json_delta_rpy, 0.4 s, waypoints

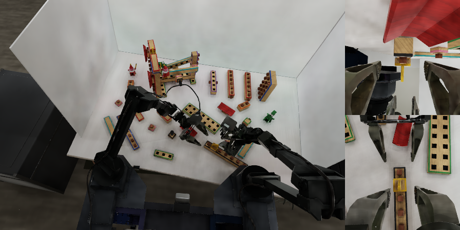R 183 -178 129, 26 44 -86, 84 -54 -2, 36. L 221 -97 50, -44 -75 -50, 87 -50 -3, 62. Camera -197 31 996, 50 3 -87, 7 -100 1

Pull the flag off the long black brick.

{"right": {"position": {"x": -8.4, "y": 5.5, "z": -12.7}, "rotation": {"roll": -0.1, "pitch": -0.1, "yaw": 2.0}, "grip": 0.52}, "left": {"position": {"x": -1.6, "y": 1.5, "z": -2.0}, "rotation": {"roll": 0.1, "pitch": 0.3, "yaw": -0.1}}}
